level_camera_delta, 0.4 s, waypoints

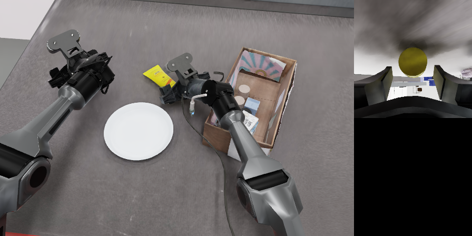R -15 671 616, -49 58 65, -80 0 -60, 69. L -296 590 604, -53 56 64, -77 0 -64, 83. Camera 704, 0 81 59, 100 0 0

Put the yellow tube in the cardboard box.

R497505499500499499477 L500500500500500500501
